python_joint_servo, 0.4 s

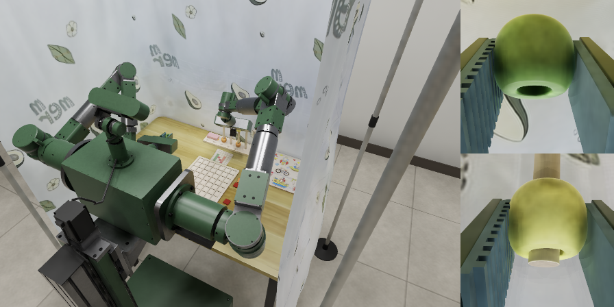R joints 20 101 -37 -70 74 48 -92, 655 -37 129, 70 10 -71, -15 99 -1, 26. L joints -23 97 52 -140 -44 108 9, 453 229 124, 91 25 -34, -26 97 1, 26. Camera -395 -529 997, 66 34 -67, 46 -89 0
right.servo_j([0.354, 1.755, -0.646, -1.227, 1.287, 0.834, -1.603])
right.gripper.move(0.026)
left.servo_j([-0.403, 1.692, 0.914, -2.442, -0.774, 1.876, 0.159])
left.gripper.move(0.026)

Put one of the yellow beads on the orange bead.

right.servo_j([0.250, 1.794, -0.698, -1.197, 1.180, 0.811, -1.499])
right.gripper.move(0.015)
left.gripper.move(0.014)
